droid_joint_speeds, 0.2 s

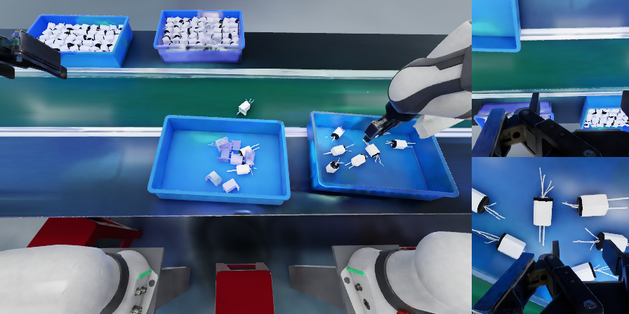R joints -15 -6 5 -155 0 149 -35, 397 -410 108, -2 -1 -100, -43 90 0, 51. L joints 5 -62 6 -160 2 125 8, 344 399 387, 44 2 -90, -1 100 2, 88. Camera 35 52 655, 46 -2 -89, -1 -100 2

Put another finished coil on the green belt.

[0.44, -0.17, 0.32, -0.08, 0.17, -0.08, 0.13, 0.42, 0.00, 0.00, 0.00, 0.00, 0.00, 0.00, 0.00, 0.00]
